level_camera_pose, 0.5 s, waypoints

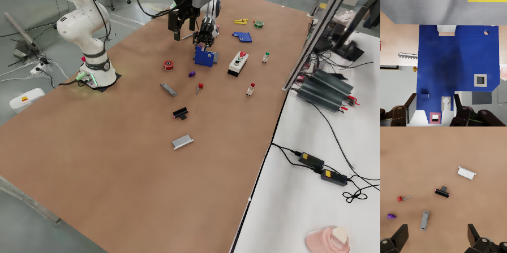R 7 410 716, 3 100 -4, -57 -1 -82, 88. L 113 745 1166, -22 23 -95, 97 1 -23, 55. Camera 863, 5 80 60, 100 -6 0
R502602429503600496443499418088 L528686541478523405597501477055

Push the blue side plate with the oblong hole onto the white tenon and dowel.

L528686542478523405597501478015
